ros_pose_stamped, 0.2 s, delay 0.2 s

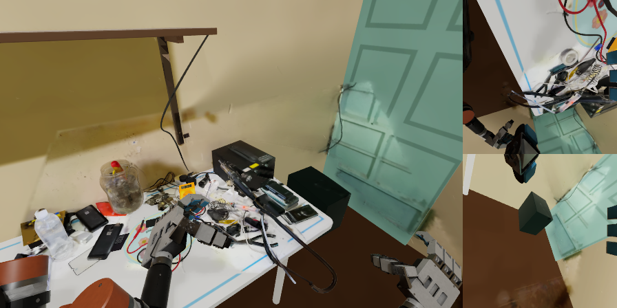R 565 -517 -8, 70 10 -70, -11 99 3, 141, tips -102 -34 150, -164 -201 127, -135 -219 125, -105 -237 123. L 518 52 168, 11 -68 -72, 77 51 -38, 145, tips -104 36 147, -157 205 127, -128 223 126, -95 235 127. Base. Camera 124 -1 655, 86 1 -51, 0 -100 -1
right_pose: {position: {x: 0.5654, y: -0.5170, z: -0.0082}, orientation: {x: -0.043, y: 0.922, z: 0.035, w: 0.383}}
right_gripper: {position: 0.1414}
right_thumb: {thumb_x: -0.1017, thumb_y: -0.0337, thumb_z: 0.1495}
right_index: {index_x: -0.1639, index_y: -0.2005, index_z: 0.1270}
right_middle: {middle_x: -0.1348, middle_y: -0.2190, middle_z: 0.1247}
right_ring: {ring_x: -0.1052, ring_y: -0.2366, ring_z: 0.1228}
left_pose: {position: {x: 0.5184, y: 0.0520, z: 0.1678}, orientation: {x: 0.380, y: 0.846, z: -0.313, w: 0.204}}
left_gripper: {position: 0.1448}
left_thumb: {thumb_x: -0.1039, thumb_y: 0.0358, thumb_z: 0.1471}
left_index: {index_x: -0.1569, index_y: 0.2046, index_z: 0.1271}
left_middle: {middle_x: -0.1277, middle_y: 0.2229, middle_z: 0.1255}
left_ring: {ring_x: -0.0948, ring_y: 0.2348, ring_z: 0.1266}
base: {forward: 0.0000, left: 0.0000, turn_left: 0.000}

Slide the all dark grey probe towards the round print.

right_gripper: {position: 0.1415}
right_thumb: {thumb_x: -0.1017, thumb_y: -0.0336, thumb_z: 0.1496}
right_ring: {ring_x: -0.1053, ring_y: -0.2368, ring_z: 0.1227}
left_pose: {position: {x: 0.5748, y: 0.0933, z: 0.1042}, orientation: {x: 0.471, y: 0.863, z: -0.166, w: 0.077}}
left_gripper: {position: 0.1445}
left_thumb: {thumb_x: -0.1045, thumb_y: 0.0355, thumb_z: 0.1471}
left_index: {index_x: -0.1571, index_y: 0.2048, index_z: 0.1270}
left_middle: {middle_x: -0.1275, middle_y: 0.2226, middle_z: 0.1257}
left_ring: {ring_x: -0.0946, ring_y: 0.2344, ring_z: 0.1268}
base: {forward: 0.0000, left: 0.0001, turn_left: 0.000}
